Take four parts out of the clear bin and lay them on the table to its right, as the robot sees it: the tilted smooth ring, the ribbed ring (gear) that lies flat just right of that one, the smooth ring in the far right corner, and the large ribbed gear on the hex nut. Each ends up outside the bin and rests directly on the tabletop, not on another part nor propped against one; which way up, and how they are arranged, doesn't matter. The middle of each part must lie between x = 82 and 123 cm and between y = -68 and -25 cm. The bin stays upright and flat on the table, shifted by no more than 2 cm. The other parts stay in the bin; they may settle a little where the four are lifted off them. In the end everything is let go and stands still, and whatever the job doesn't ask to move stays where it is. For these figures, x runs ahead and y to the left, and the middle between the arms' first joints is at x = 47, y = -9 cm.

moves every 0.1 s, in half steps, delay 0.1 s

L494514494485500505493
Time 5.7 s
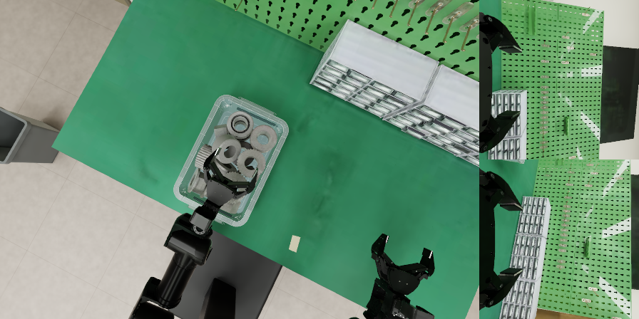C586 R618666214531497595594489468107e557681087 L504653269545474585588498453106e439682144

L488528488469502512493
L483520482467502515488e441496504
L481516481468502513491e436490520
L487520478469504516488
L489522479467502515492
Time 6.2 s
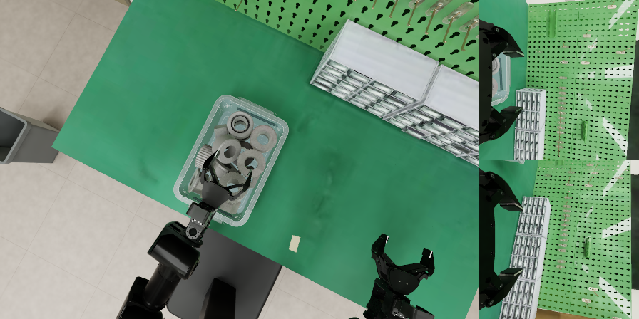C586 R618666214531497595594489468107e557681087 L501663265548507587588494452092e432681146

L484518483467500515489
L483512485468502513493e485482544
L482512487469502512490e489480549
L477514491470500514493
L484516488468500513491
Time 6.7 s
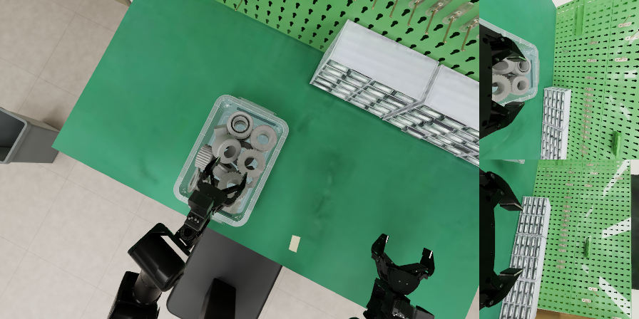C586 R618666214531497595594489468107e557681087 L497672260546541579588491453078e431677155

L486514489468502513494
L485516491467502512492e534470556
L482522491465500511494e500460566
L479526492466500514493
L471534494463498518495
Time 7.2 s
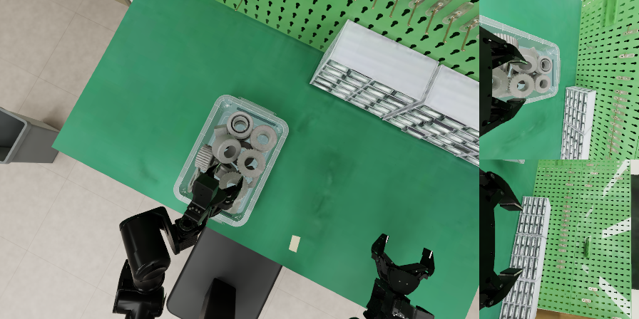C586 R618666214531497595594489468107e557681087 L494677255542567562588487454068e435670168

L475538492461500518495e469442563
L478540489461502518500e477444556
L478540489463500518500
L482538487463500518500
L482538484462502516500e474434547
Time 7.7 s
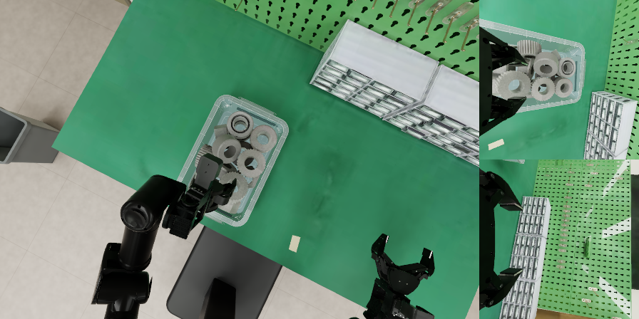C586 R618666214531497595594489468107e557681087 L490686251532588535589484458063e430657181

L479538485463502518500e476428546
L475542487467500520500
L483542490472500516500
L488532493478500513500
L496524495486500508500e503464518
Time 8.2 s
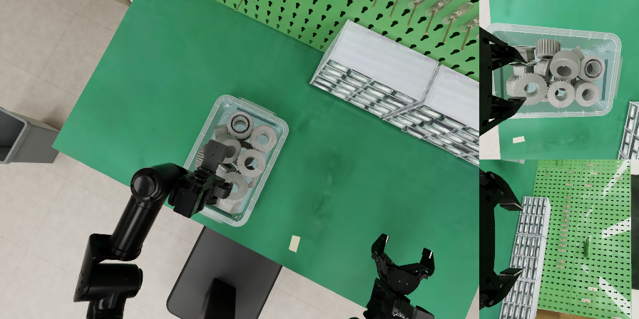C586 R618666214531497595594489468107e557681087 L486695247521597509591484461063e429645189

L499522497492500505500e493470515
L489520503497500505500
L494518499495500504500
L499516497
L502516497495500501500e498482508
